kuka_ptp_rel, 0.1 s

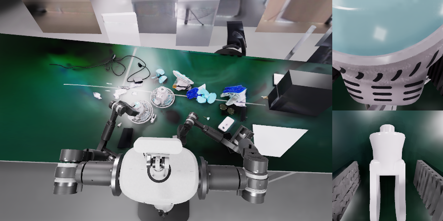R joints -53 76 30 -98 44 94 -29, 358 -102 20, 0 18 -98, 100 6 1, 52. L joints -104 -94 115 -111 -9 96 10, 572 249 104, 39 -32 -86, -64 -77 0, 77. Camera -164 -32 1336, 52 2 -86, 4 -100 0

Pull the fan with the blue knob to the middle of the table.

R: PTP_REL {A1 0.40, A2 0.01, A3 0.19, A4 -0.53, A5 0.41, A6 0.70, A7 0.33}
R: GRIP(52.1)
L: PTP_REL {A1 -0.27, A2 -0.05, A3 -0.01, A4 -0.25, A5 -0.06, A6 0.74, A7 -0.15}
L: GRIP(37.0)
